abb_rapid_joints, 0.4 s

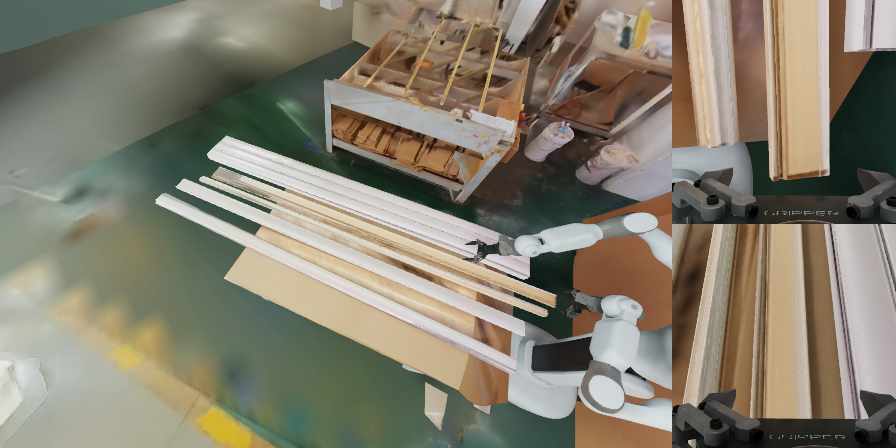R joints 27 65 -91 65 132 -23 29, 757 -183 144, 60 4 -80, 6 -100 0, 98. L joints 8 -75 57 -112 -155 -9 -76, 229 -164 113, -5 -33 -94, 3 -94 33, 101. Camera 1179 606 1304, 23 -45 -86, -88 -47 1
T_ROB_R: MoveAbsJ [26.8,65.1,-91.3,64.5,131.6,-22.8,29.1], vmax, fine, tool0;
T_ROB_R: g_MoveTo 97.9;
T_ROB_L: MoveAbsJ [7.5,-75.3,57.2,-112.3,-154.7,-9.2,-76.2], vmax, fine, tool0;
T_ROB_L: g_MoveTo 100.6;

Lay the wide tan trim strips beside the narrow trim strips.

Stop;
